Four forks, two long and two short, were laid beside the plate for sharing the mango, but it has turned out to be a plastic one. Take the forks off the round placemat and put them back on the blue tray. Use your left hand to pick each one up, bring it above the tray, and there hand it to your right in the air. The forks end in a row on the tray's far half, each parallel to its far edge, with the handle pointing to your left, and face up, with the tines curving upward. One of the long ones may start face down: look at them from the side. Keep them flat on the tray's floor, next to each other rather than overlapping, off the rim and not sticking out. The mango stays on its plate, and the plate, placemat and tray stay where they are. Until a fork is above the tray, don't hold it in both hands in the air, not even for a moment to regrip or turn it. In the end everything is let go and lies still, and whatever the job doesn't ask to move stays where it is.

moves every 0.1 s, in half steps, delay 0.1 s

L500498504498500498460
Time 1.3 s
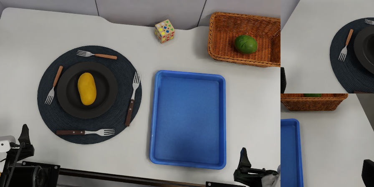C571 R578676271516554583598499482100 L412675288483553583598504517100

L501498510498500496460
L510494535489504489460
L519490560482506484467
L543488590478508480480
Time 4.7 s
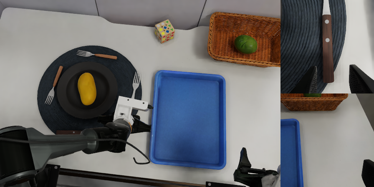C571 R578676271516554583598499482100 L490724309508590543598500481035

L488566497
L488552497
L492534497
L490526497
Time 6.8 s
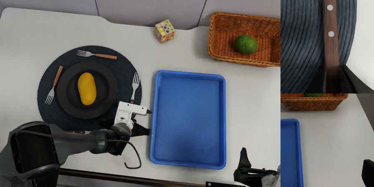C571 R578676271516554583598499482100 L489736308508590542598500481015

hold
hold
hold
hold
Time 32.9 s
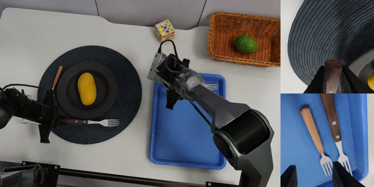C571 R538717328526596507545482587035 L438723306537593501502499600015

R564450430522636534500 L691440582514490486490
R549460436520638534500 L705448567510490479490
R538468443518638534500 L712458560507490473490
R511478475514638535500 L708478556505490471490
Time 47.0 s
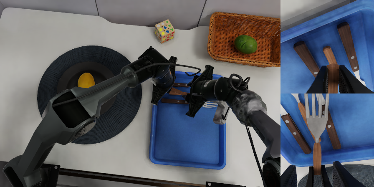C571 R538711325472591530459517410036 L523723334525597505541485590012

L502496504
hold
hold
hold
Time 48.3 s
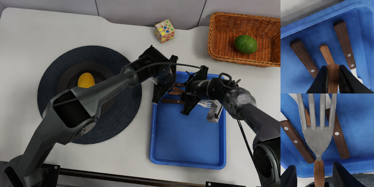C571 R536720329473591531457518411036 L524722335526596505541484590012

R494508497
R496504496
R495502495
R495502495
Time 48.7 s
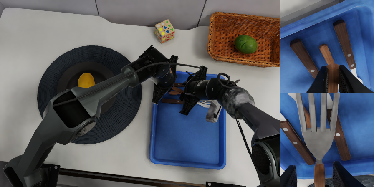C571 R535721330473591531458518411036 L524722335526596505541484590012

R495502495
R496502496500500502464
R496502496500500502464
R498500498500500500480
R500498500500500500490
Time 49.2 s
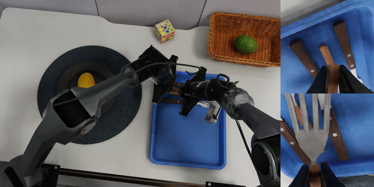C571 R535721329472591531458517411011 L524722335526596505541484590012

R500498502500500500491
R500498502500500500491
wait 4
L500500500500500500521
L500500498500500500521
L500500498500500500515
hold
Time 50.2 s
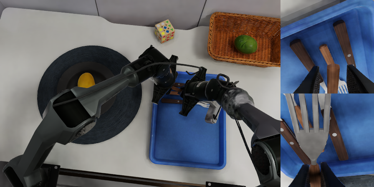C571 R535721329472591531457517411011 L524722335526596505541484590030

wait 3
L498496500
L498494500
R502504496498496500491 L486444498504498496500
R505508491496494498491 L475394497507498491500
R514524462486474502491 L457368493513506490500
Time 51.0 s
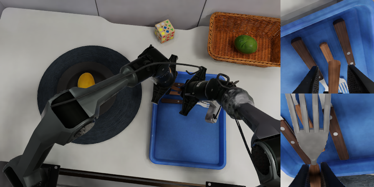C571 R535721329472591531458517411011 L523718334527596506540483590031

R527540436476458505491 L441368493519514492500
R524538427475450513491 L406396485533544504529
R513532422478450521491 L379420478544572515529
R503518443486466518491 L349440465558596528515
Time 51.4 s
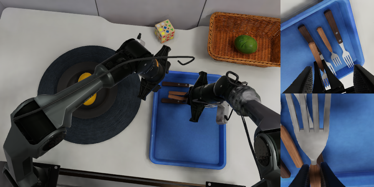C571 R539725321464592515479507403011 L512696331532594513550472582051

R498510466491482511491 L336448461566610531500
R498506482495496507491 L331466449571618536500
R498504486495500505491 L330482441571620540500
R499504490 L338506436570618546500
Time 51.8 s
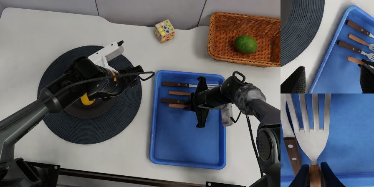C571 R539726317458591507491503400011 L485687322528593525590465527058

R499506488 L345524434568614550500
R499504490 L379532448555594544500
R499502494 L409532462545574537500
L452518485529544521500
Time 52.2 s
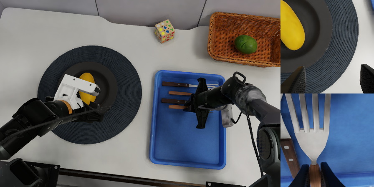C571 R539727316457590505490501400011 L461690309525589538592490462058

L478508499517524510500
L495500509510510503500
L501498510506504501500
L501498508
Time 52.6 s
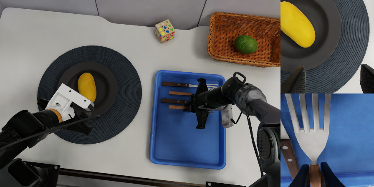C571 R539727316457590505490501401010 L457692307525588541586499449058

L501498508
L501498508
L501498508
L501500506
hold
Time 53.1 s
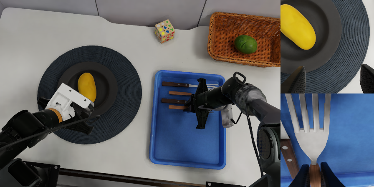C571 R539727315457590505490501401010 L457692307525587542586500448058

hold
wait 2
R500506500
R500512500
R500526500
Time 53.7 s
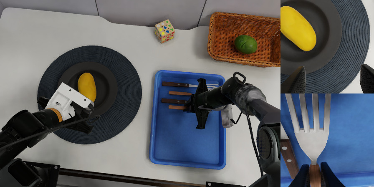C571 R539727315457590505490500400010 L457692308526587543586500448058

R502534502
R505536505
R505534507
R505528509
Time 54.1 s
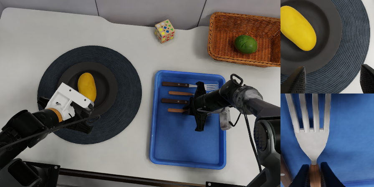C571 R538732314456590503490499400010 L457692308525587543586500448058

R505522507
R505512507
R505506507
R503502508
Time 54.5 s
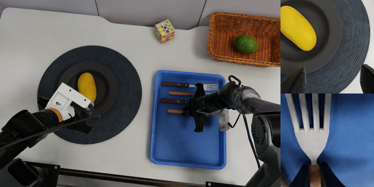C571 R538735314456590503490499400010 L457692308525587543586500448058

R505502507
R505502505
R503502506
R503502506
R505502505
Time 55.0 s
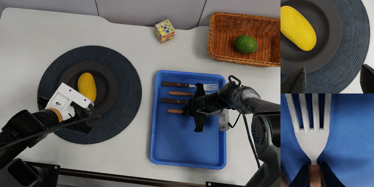C571 R539735314456590504490499400010 L457692308525587543586500448058

R502502504
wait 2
R502500502502500500516
R502500502502500500516
R502502502502500500511
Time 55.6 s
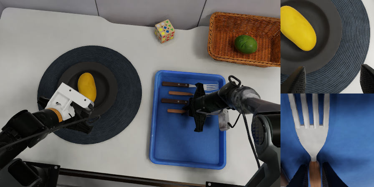C571 R539736315456590504490500400019 L457692308525587543586500448058

hold
hold
hold
R500500498
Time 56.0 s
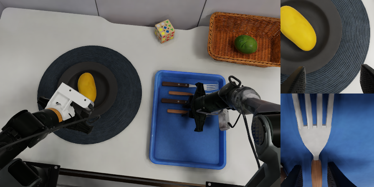C571 R539736315456590505491501400025 L457692308525587543586500448058

hold
R498472500
R496444502
R498422500
R498410496
R501426494504488500500
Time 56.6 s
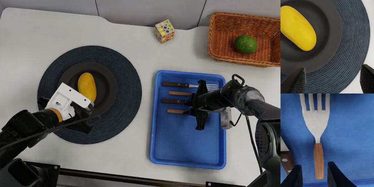C571 R539729316457590507488502401025 L457692308525587543586500448058

R507444491510482497500
R526438481530454484535
R543422471548430476535
R563412452560404461520
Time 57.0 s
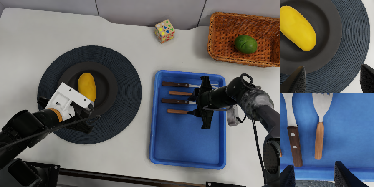C571 R542719315460591511501513401048 L457692308525587543586500448059

R574410441565392450500
R581416434563390440500
R585422432561390433500
R586432429553394423500
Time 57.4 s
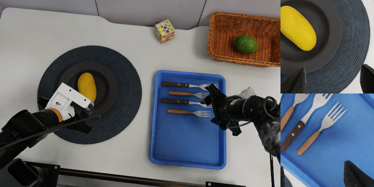C571 R554704306474592528559538429059 L457692308525587543586500448059

R586440429551398418500
R577452439539416421500
R568462448530430428500
R546476464518456450500
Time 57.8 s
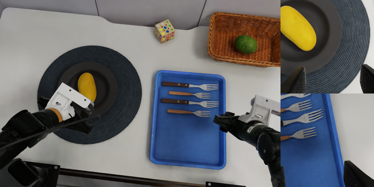C571 R568695296493589545596518481059 L457692308525587543586500448059

R527484477508474469500
R515492488502488486500
R507494491499494492500
R505496493499496494500
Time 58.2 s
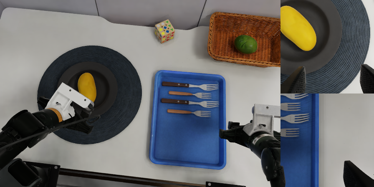C571 R573693293500586550600503496059 L457692308525587543586500448059

R503496494
R503494494
R502494496
R502496496
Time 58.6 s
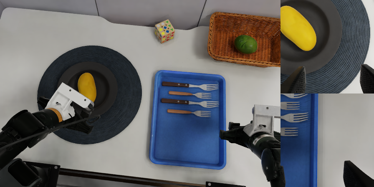C571 R573693292500587550600502496059 L457692308525587543586500448059

R502494500
R500496500
R500496502
R500496502
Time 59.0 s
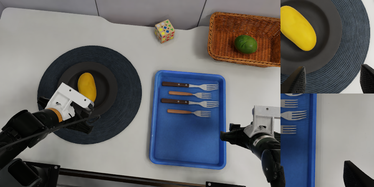C571 R573693292501587550600500497059 L457692308525587543586500448059

R500496502
R498496502
R498496502
hold
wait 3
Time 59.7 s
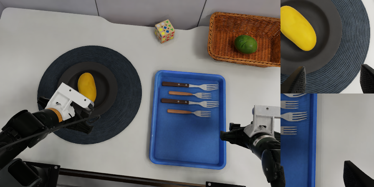C571 R573693292501587550600501497059 L457692308525587543586500448059

hold
hold
hold
hold
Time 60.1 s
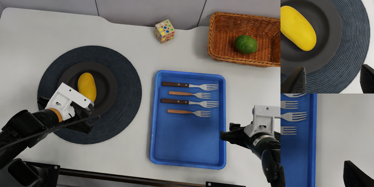C571 R573693292501587550600501497059 L457692308525587543586500448059

hold
hold
hold
hold
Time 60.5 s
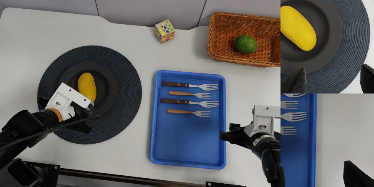C571 R573693292501587550600501497059 L457692308525587543586500448059

hold
hold
hold
hold
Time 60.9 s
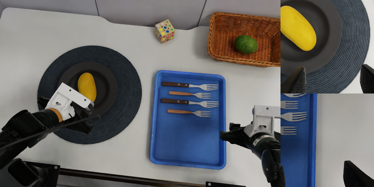C571 R573693292501587550600501497059 L457692308525587543586500448059

done
